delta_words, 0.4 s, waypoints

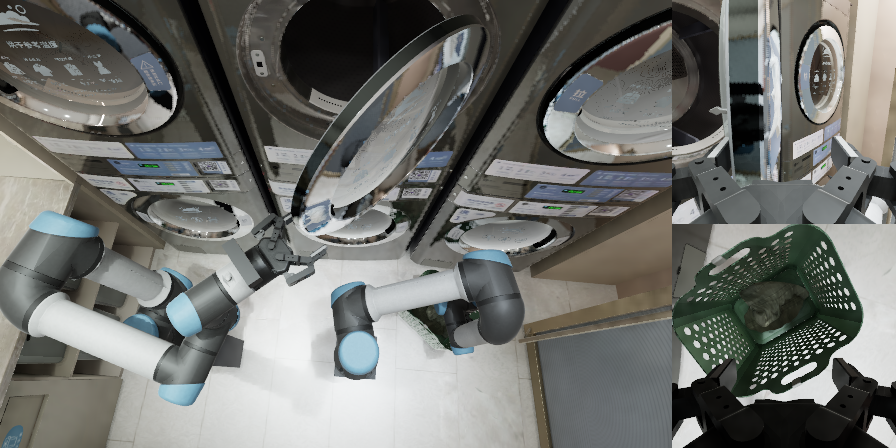R 523 1671 263, 0 100 0, 25 0 -97, 85. L -51 720 269, 81 0 59, 59 0 -81, 85. Camera 2198, 0 93 37, 100 0 0

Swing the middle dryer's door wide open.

R down 1 tipaway 0 L right 24 up 1 near 25 cw 1 open 1
